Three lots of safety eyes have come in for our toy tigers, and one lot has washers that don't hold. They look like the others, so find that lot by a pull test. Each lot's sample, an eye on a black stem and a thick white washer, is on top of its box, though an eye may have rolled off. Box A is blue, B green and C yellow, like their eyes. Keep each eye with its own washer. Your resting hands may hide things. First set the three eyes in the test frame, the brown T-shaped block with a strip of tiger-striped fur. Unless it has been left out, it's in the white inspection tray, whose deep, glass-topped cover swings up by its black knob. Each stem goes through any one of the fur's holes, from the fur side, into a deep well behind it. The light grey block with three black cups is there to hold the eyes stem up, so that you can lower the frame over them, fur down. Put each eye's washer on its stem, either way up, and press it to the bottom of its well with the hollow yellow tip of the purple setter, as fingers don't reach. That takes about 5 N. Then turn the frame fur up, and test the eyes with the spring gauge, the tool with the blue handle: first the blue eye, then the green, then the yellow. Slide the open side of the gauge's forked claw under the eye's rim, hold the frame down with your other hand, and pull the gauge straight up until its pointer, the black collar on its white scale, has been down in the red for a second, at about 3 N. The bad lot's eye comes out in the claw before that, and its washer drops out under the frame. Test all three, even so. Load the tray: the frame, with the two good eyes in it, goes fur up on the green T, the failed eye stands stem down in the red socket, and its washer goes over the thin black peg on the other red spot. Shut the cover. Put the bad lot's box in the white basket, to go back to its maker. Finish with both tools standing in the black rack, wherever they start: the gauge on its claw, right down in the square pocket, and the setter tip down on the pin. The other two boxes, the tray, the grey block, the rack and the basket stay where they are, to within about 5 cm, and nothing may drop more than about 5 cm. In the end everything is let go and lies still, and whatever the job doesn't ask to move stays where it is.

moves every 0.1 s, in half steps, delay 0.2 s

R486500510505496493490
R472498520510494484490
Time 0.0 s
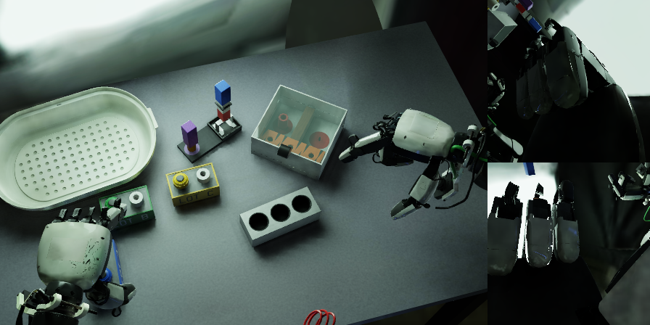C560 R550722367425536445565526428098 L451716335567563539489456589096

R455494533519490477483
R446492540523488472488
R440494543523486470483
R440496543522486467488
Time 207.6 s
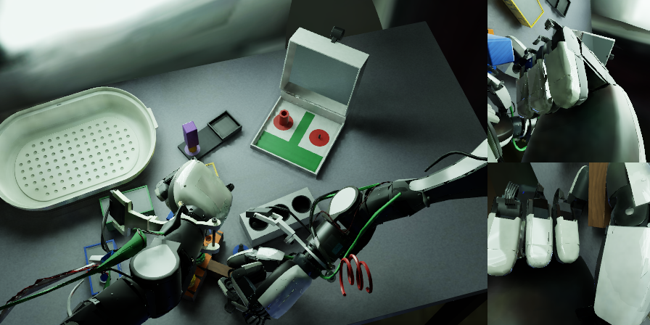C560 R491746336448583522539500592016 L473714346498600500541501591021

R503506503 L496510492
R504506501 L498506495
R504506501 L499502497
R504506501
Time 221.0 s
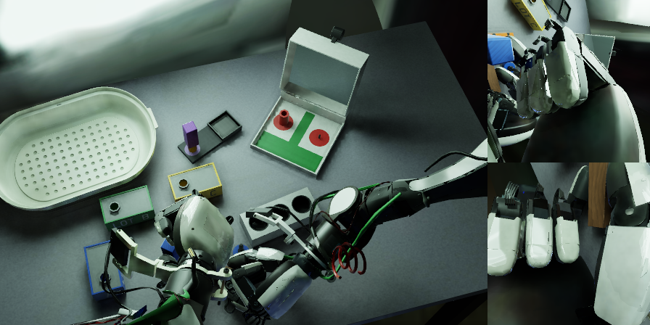C560 R491746336448583522539500592016 L472714335485598509540497592021

R503506503 L482512496495496496490
R503506503 L484512497495496496490
R503506503 L487512493494496498490
R503506503 L495514490492496497490
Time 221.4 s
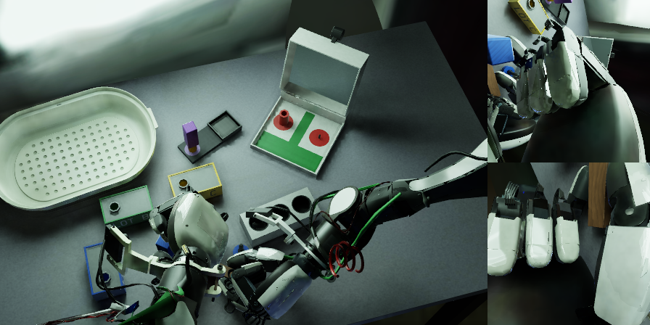C560 R491746336448583522539500592016 L469714337485598511540496592021

R503506503 L500514487493496495490
R503506503 L500514487493496495490
R503506503 L502514488493498495490
R503506503 L500514489493496495490
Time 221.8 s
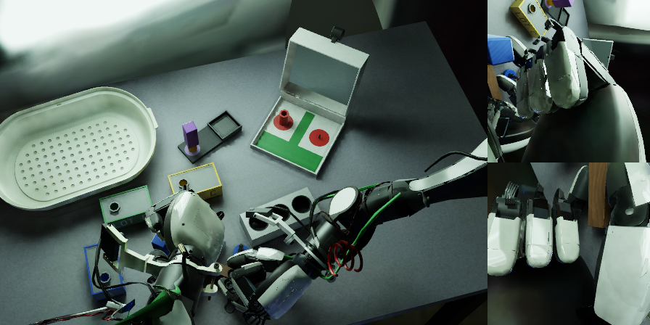C560 R491746336448583522539500592016 L468714337484598511540497592021

R503506503 L499510491495498496490
R503506503 L500506494
R503506503 L499502497
R503506503
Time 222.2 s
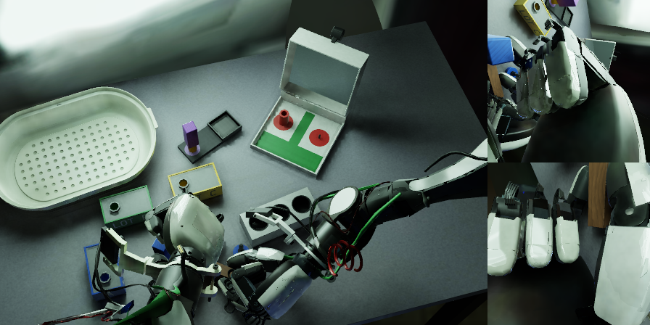C560 R491746336448583522539500592016 L468715335486599508539498592021

R503506503
R503506503
R501500503
R497496501
R497496501501502498517
R499496502502502501517
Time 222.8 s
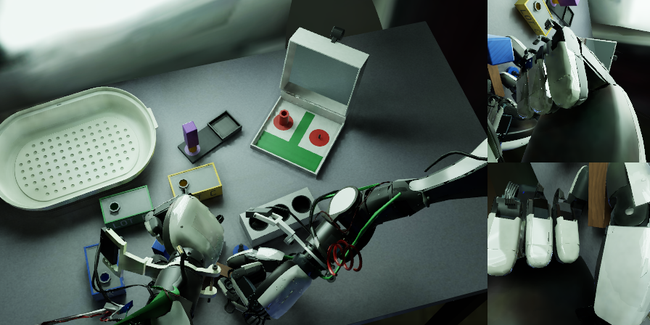C560 R491746336449583521539500592016 L468715335486599508539498592021

R499496502502500501513
R496490501501500503508
R491484501501498504506
R490484503500498506505
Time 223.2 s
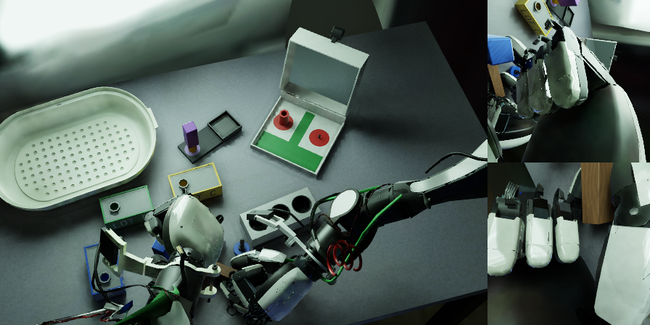C560 R492748336452585523540499592022 L468715335486599508539498592021

R493488502501498504505
R496492501
R497476501 L500490500
R497458501 L500480500
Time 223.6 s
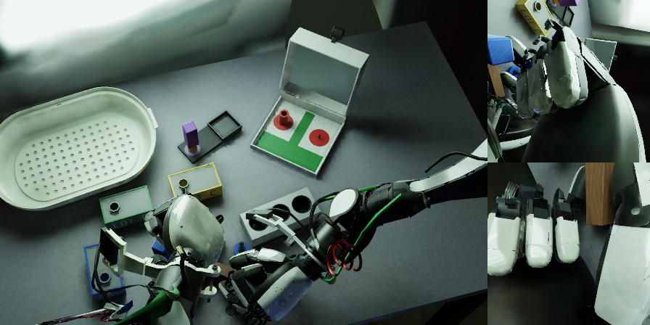C560 R491746335450584522539500592023 L468715335486599508539498592021

R501440503497502501500 L500462500
R503434503496504501500 L502450501
R507450509485512495505 L512454526505504493490
R511468512475518491505 L521464550508508488490
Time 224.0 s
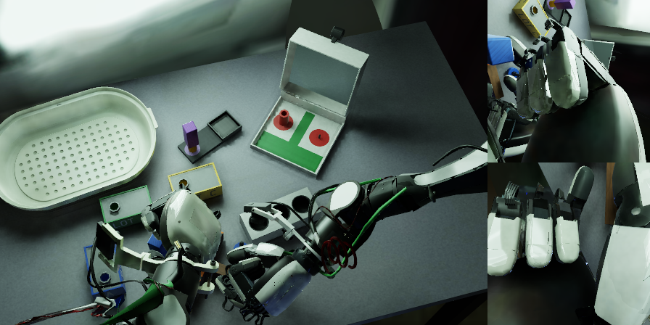C560 R491737335450584520541502591024 L467709336483598508539499592021

R509484512481514493505 L517480542508508490490
R509486512485510495505 L517490548507512492490
R509486510481510493505 L520496562509516493490
R511484510479512495500 L523494578511520493490
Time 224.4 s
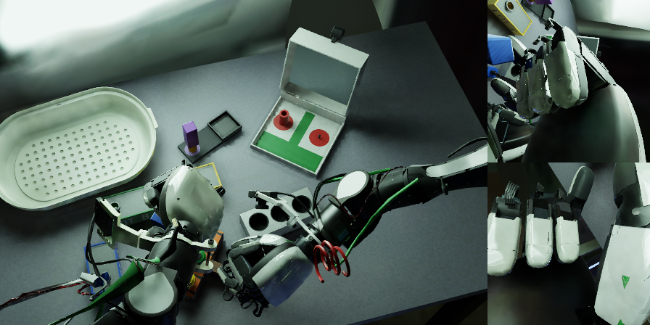C560 R492733337457589513549511586025 L470704343490599513544493590021

R507490509486508497500 L517494553507514498490
R508492507487510495505 L520496552505514498490
R508492507481512493505 L525498562506516496490
R509488510479512495505 L526500577508518494490
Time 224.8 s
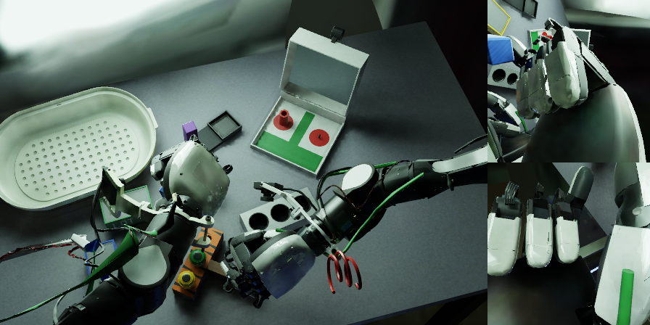C560 R494731338461592505555519581026 L472703354494598519552487585021

R506492508486508497500 L517498553507512498490
R506492508486508497505 L517500553505514504490
R508492507480510495505 L524502564502516501490
R509490510479512495500 L530504578503518499490
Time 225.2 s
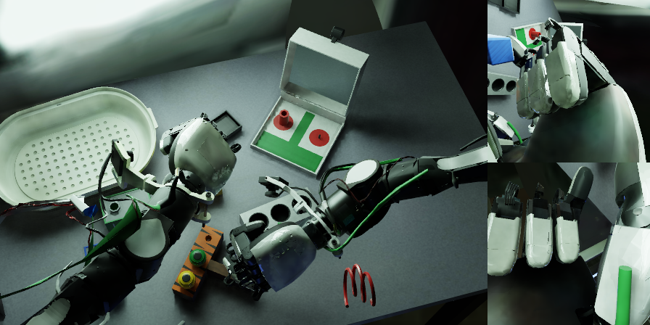C560 R495730339464593497561526574027 L475703365498597523559483579021

R506494508486510497500 L524502553503512499490
R506492508486510497505 L524504553502512501490
R508492507480510495505 L527508562499514502490
R511492510477512494500 L528510578499516504490
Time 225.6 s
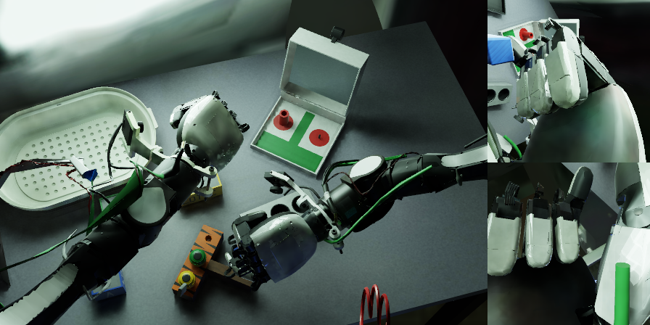C560 R496729341466593488567533566027 L479704376500597523565482574021

R506492508486508497500 L524506553499512502490
R506492508486508497505 L526508552497510503490
R508492507480510495505 L527512561496510505490
R509490510478512496500 L525512579499512510490
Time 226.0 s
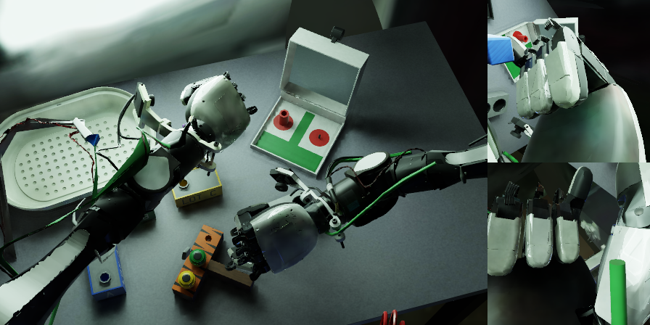C560 R498728341469592478572538558028 L482707387501598521570484569021

R506494508486508497500 L523506555500510506490
R506494508486508497505 L529510550494506504490
R507494509480510497505 L530516559490504505490
R509490512478514496500 L528514578493506513490
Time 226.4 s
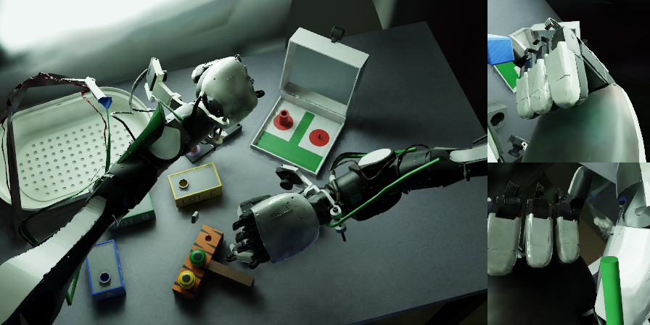C560 R499726342470590469577543548029 L484710398499598518574489567021

R507494511486510497500 L528506554497506508490
R509494510480510497505 L528522540496504505490
R513492511470514496505 L527540539494502506490
R516488514463518496505 L515532529
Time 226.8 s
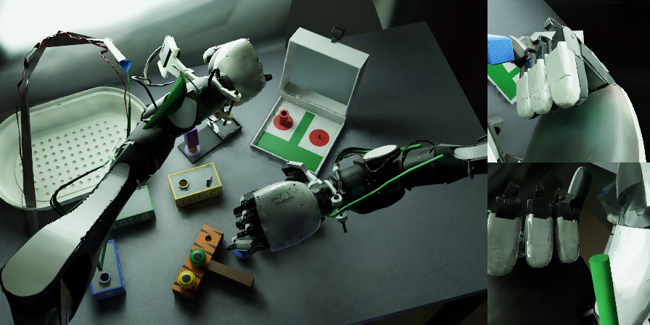C560 R500724343469585459580547536030 L487712409492599515576496565021

R517488519463520496505 L517514512
R515488518465518496505 L516500502
R516488516465518496505 L508496501
R516488516463518496506 L506494502
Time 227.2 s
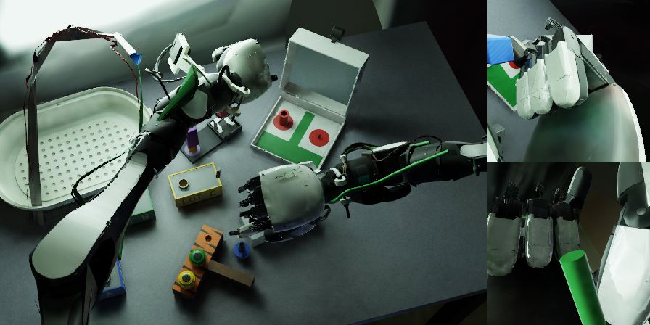C560 R502722345465574442585551514031 L488717412489599512576500565021

R517490517463518497505 L504494501
R515490518465518498506 L504496501
R516490516465516498505
R516488516464516500506
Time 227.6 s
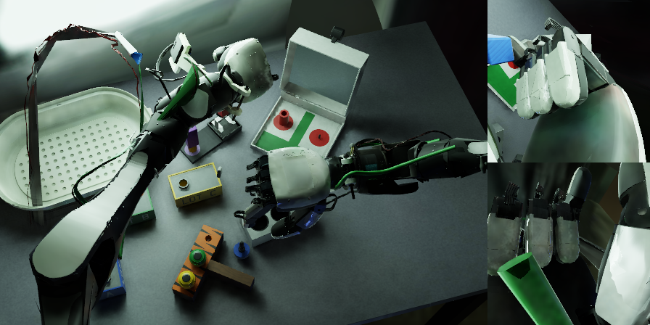C560 R505720347460558429587549491032 L488716412490599513576500565021

R516490516464518500505
R516490516462518499506
R516490516461516501505
R517490519463516502506
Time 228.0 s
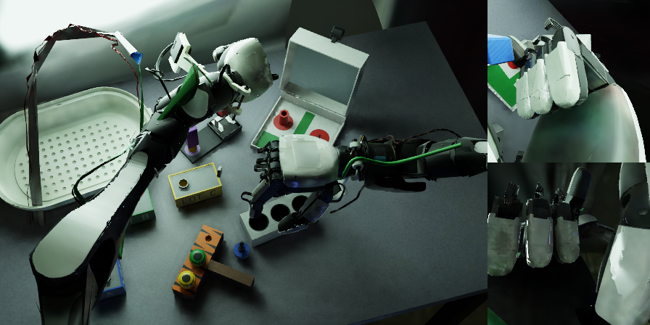C560 R508717349452538421585543469034 L488716412490599513576500565021

R517490517463516502505
R516490516463516502506
R516488516465516504505
R516490516465516504506
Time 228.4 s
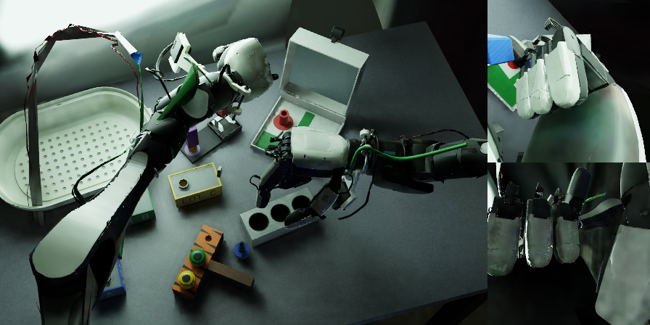C560 R510715352443516419580534450036 L488716412490599513576500565021

R516490514463516504505
R516490514462516506506
R516490514464516506505
R514490514464516506506
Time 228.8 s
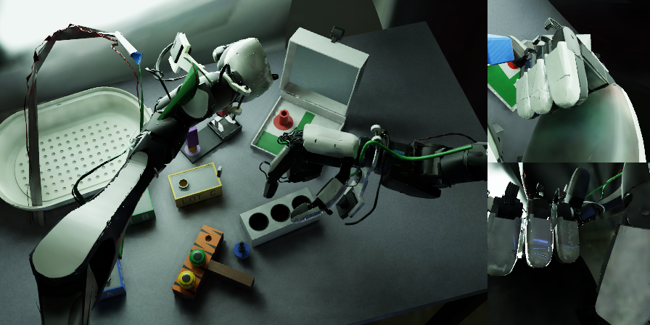C560 R513713355435493425573521435037 L488716412490599513576500565021

R514490514464516506505
R514490514463516508506
R515490512463516508505
R513490511465516509506
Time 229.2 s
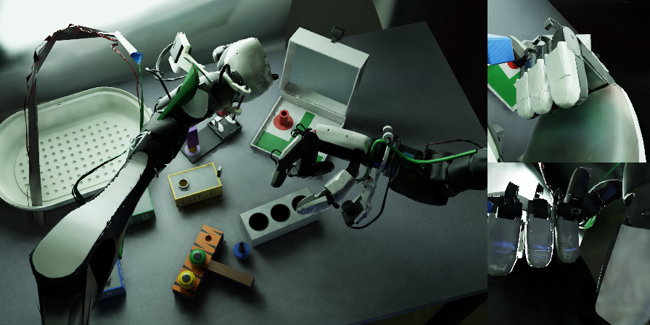C560 R516711357428472437565506424039 L488716412490599513576500565021

R514490509464516511505
R513490511464516511506
R513492511464516511505
R514490509464516513506
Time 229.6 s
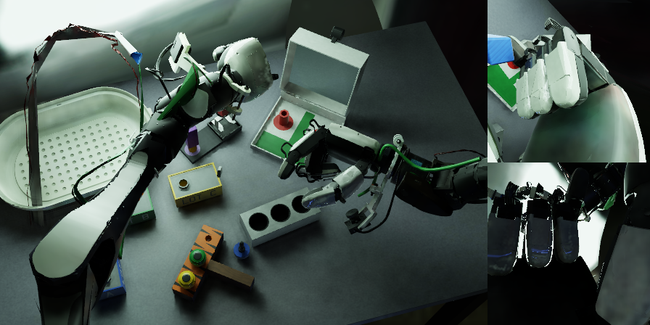C560 R518708360425453454556490418041 L488716412490599513576500565021

R514490509466516513505
R512492508466516513506
R512494508468516514505
R509496503478510509505
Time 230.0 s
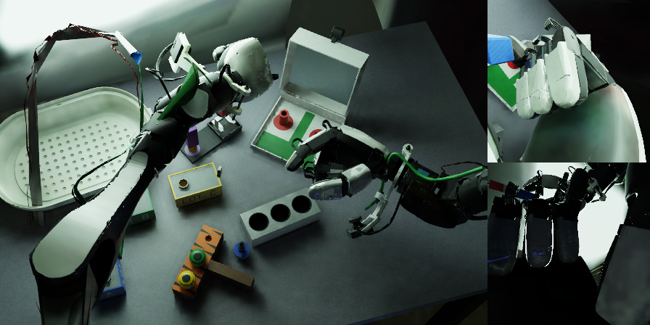C560 R521706362426438476549475416042 L488716412490599513576500565021

R504506499487506506505
R502512501492504504505
R502518501490504503500
R502518501490504505500
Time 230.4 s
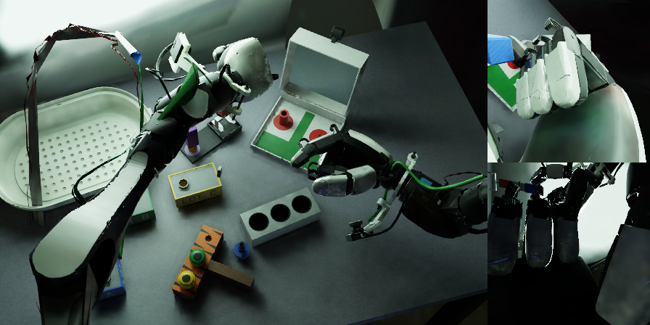C560 R522706362428431487546468417043 L488716412490599513576500565021

R502514501492502504500
R502508501
hold
hold
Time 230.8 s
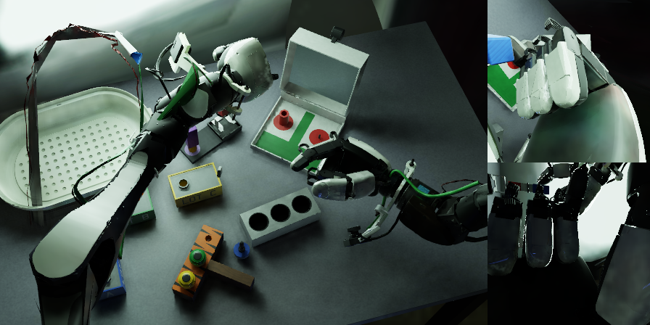C560 R522708363430429492545464418044 L488716412490599513576500565021

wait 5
L502504501
L504510501504498501490
L504514499
L503518497
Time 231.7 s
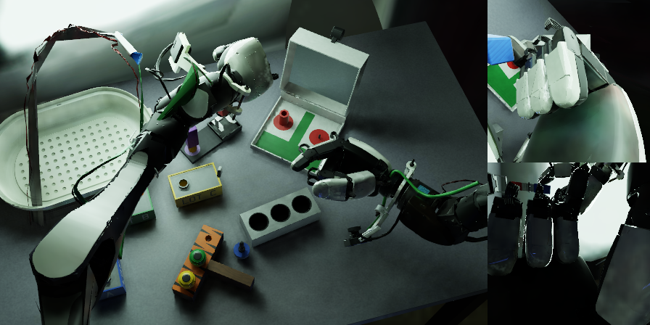C560 R522708363430429492545464418044 L488716413489598514575499566021

L505516498
L504514499
L504514499
L501516498
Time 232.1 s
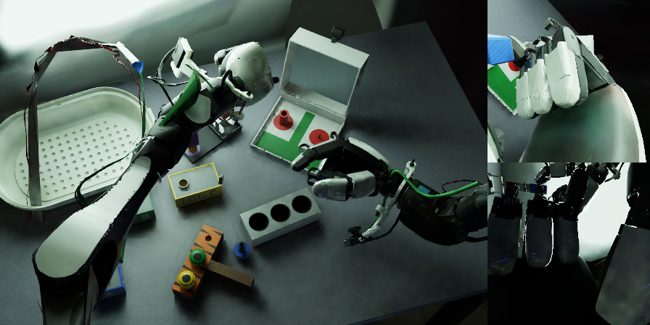C560 R522708363430429492545464418044 L489719413489598515576499566021

L501512498
L501508498
L503506499
L503504499
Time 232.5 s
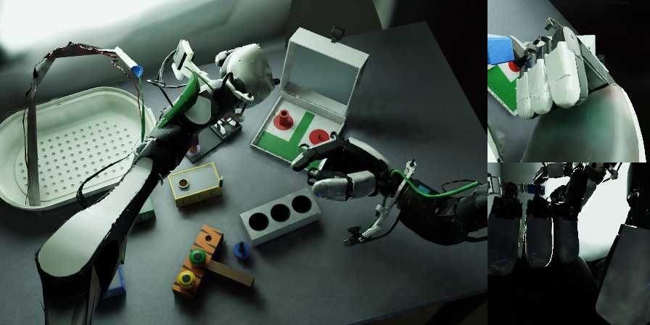C560 R522708363430429492545464418044 L489721412489598515575499566021

hold
hold
L500502500500500500522
L500502500500500500522
L500502500500500500518
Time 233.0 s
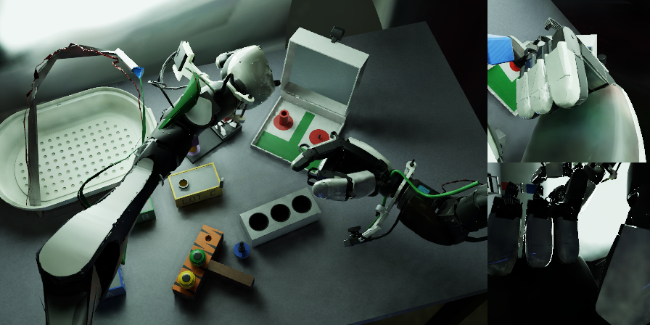C560 R522708363430429492545464418044 L489721412489598515575499566021

L500500500500500500511
L500500500500500500508
L500500500500500500506
L500500500500500500505
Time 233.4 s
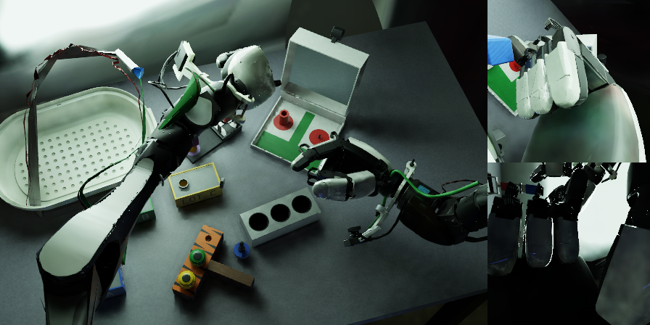C560 R522708363430429492545464418044 L489721413489598515575498566032

L500500500500500500505
hold
L500482500
L498462499
L499444491497506501496
L498440480496510501500
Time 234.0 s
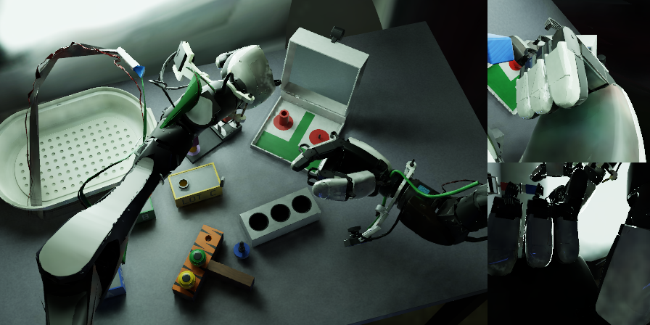C560 R522708363430429492545464418044 L490719412490599513575498566033

L496470456487518500500
L497502435482524498500
L498518440482520496500
L500520439480520495500
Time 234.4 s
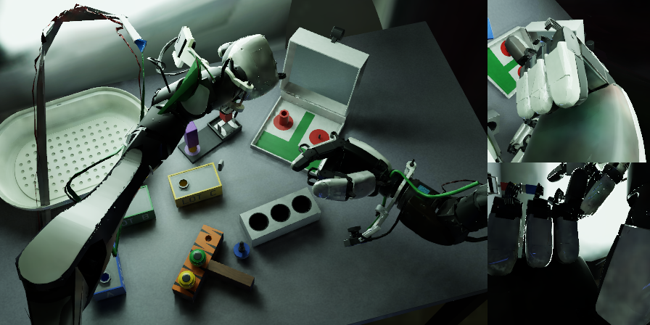C560 R522708363430429492545464418044 L491712406492599508582502558033

L502520433479524495500
L504516442483520494500
L502516441483518494500
L502520433480522495500
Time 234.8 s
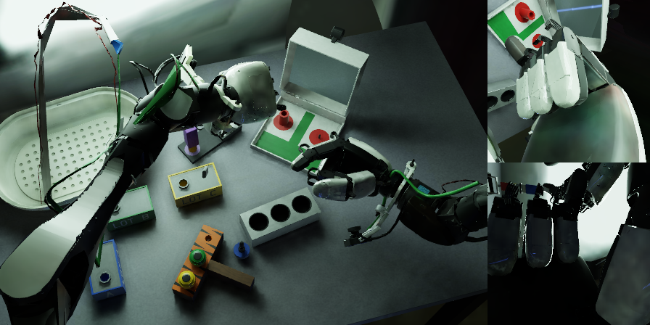C560 R522708363430429492545464418044 L493715394496600496589505545033

L502518441482520496500
L502518441480520495500
L504518436479524495500
L505516444483520494500
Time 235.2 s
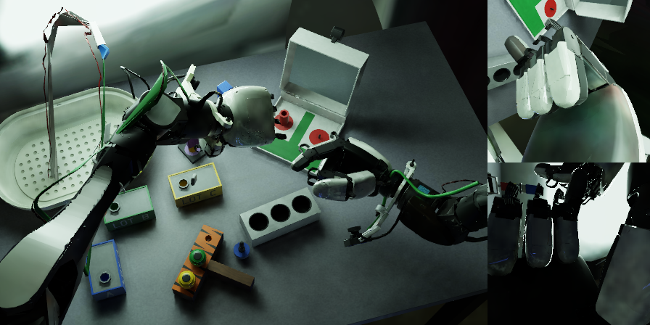C560 R522708363430429492545464418044 L494719383498599485595507532033

L504518442483520494500
L502520435480522495500
L502518441482520496500
L504518442482520496495
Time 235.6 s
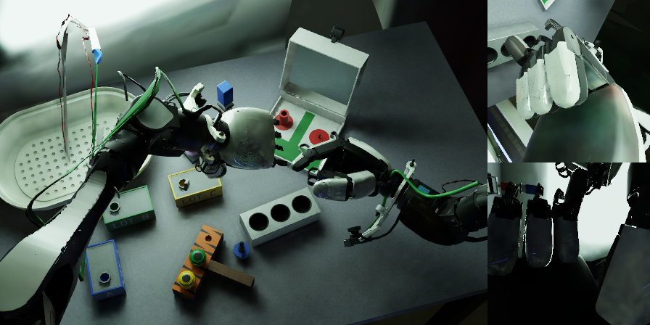C560 R522708363430429492545464418044 L496722371498596473599506516033

L505518436480524495495
L505516444482520496500
L503516448484518497500
L504514453485516495500
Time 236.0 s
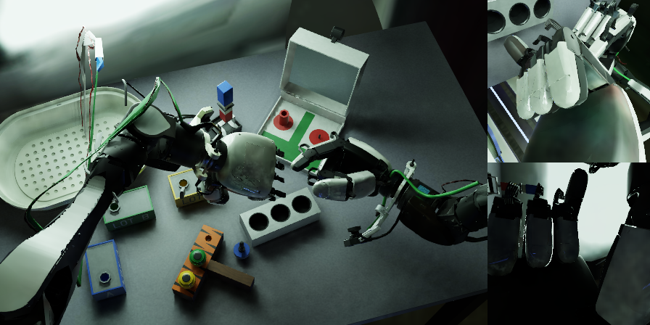C560 R522708363430429492545464418044 L496726360496593462600505501029

L506512453485516495500
L505512461489514496500
L504506478494510498500
L503510486494506498500
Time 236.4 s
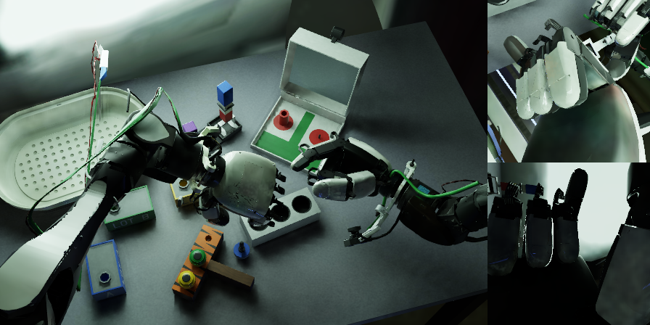C560 R522708363430429492545464418044 L497728352494589455600502491029

L502514488496504499500
L500518487496504499500
L502514488
L503512491496504499500
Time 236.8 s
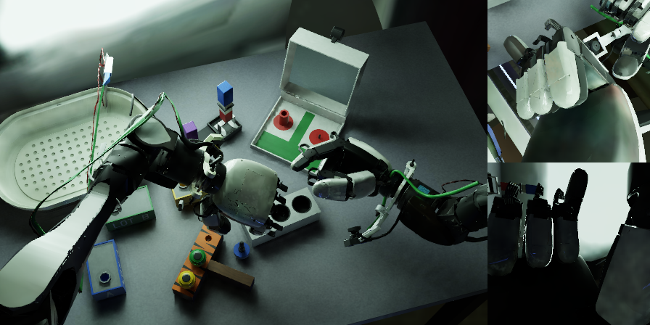C560 R522708363430429492545464418044 L497730350494588453599501488029

L501512490496504499500
L502514488496504499500
L501508492
L501504496
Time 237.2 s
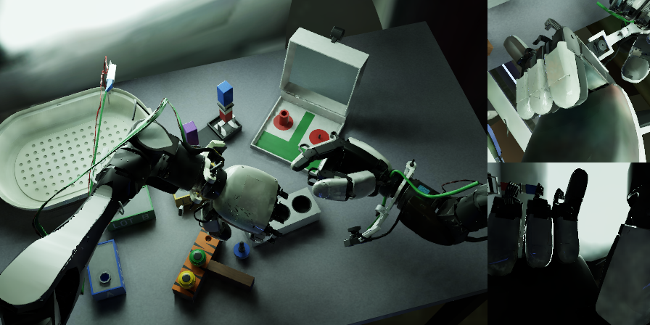C560 R522708363430429492545464418044 L497733348493587452599500486029

hold
hold
L500506500
L500514500
L501524498
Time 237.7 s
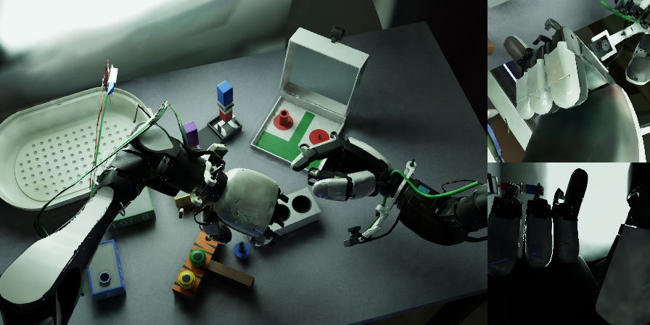C560 R522708363430429492545464418044 L497733348493587451599500485029

L501526498
L501522498
L503514499
L503512499
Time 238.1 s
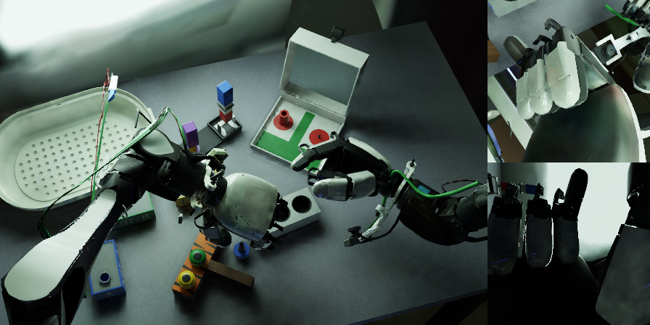C560 R522708363430429492545464418044 L497737348493587451599500485029

L502514501
L500516500
L500516500499500502500
L501514498
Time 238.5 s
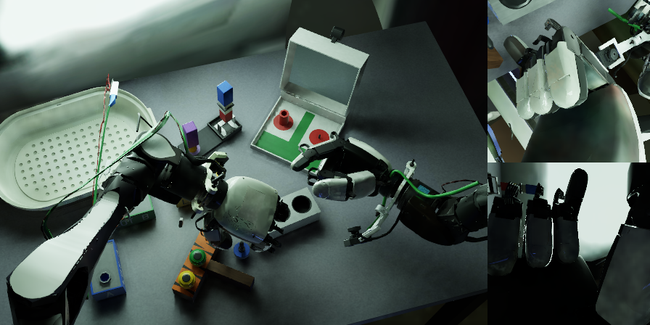C560 R522708363430429492545464418044 L497740348493587451599500485029

L500508500
hold
hold
hold
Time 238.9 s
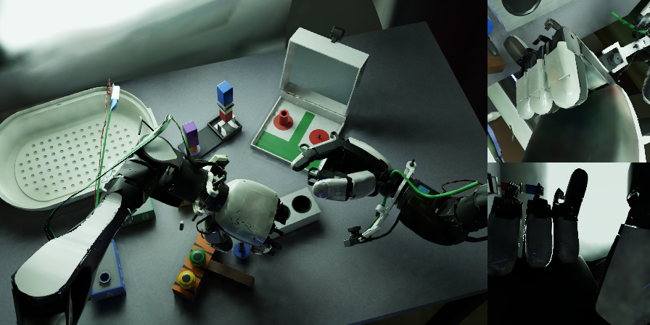C560 R522708363430429492545464418044 L498741348493587451599500485029

hold
L500500500500500500473
L500500500500500500473
L500500500500500500484
hold
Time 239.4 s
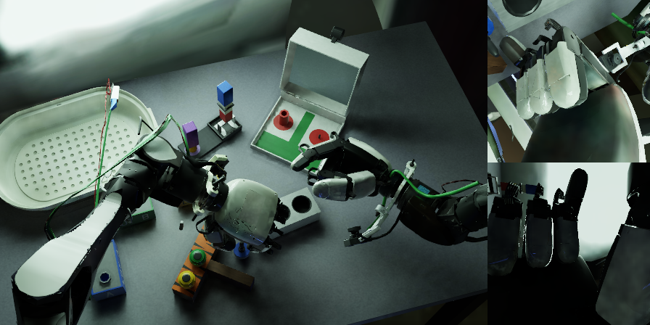C560 R522708363430429492545464418044 L498741348493587451599500485006

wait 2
R500502500 L500490500
R500504500503502499500 L500480500
L500462500
L499448502
L504436508501494492498
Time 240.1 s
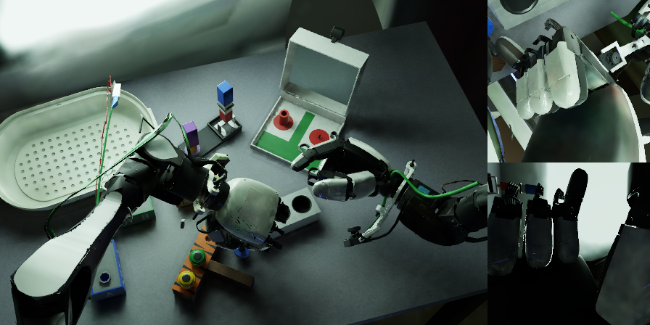C560 R522708363430429492545465418044 L498739348492587450599500485006

L507432511500490483498
L514434515497484473498
L519438519494478468498
L520442522493476466498
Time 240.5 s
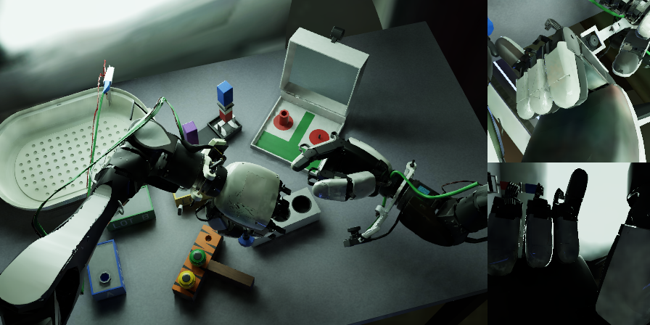C560 R522709363430429492545465418044 L500727349504586450599490490006

L519444524496476465498
L517446523496476465498
L518448521493476466498
L518446521493476466498
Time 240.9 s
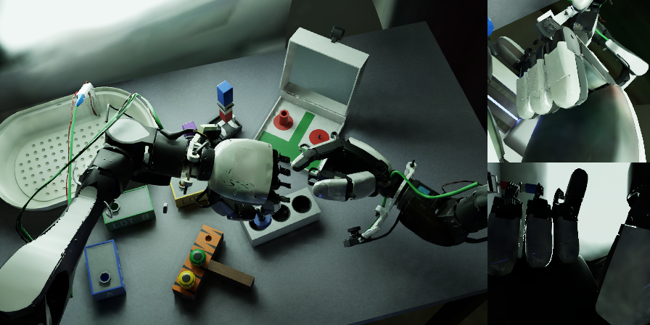C560 R522709363429430492544465418044 L505716353531580449594467505006

L520446522495478466498
L511466512497486478498
L511470510497488480498
L511468510495486479498
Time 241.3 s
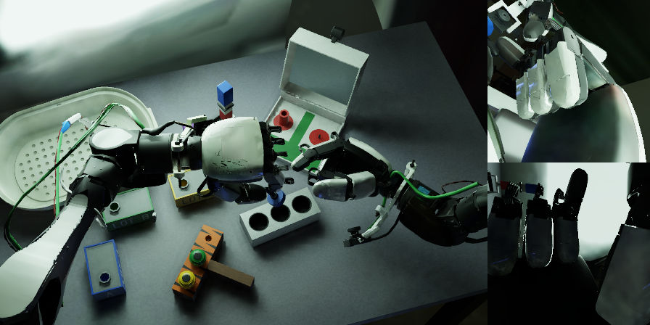C560 R522709363429430492544465418044 L509706357554570453584448519006

L513466511495486479498
L506478506498492487498
L505484504499494491498
L506484506497492490498
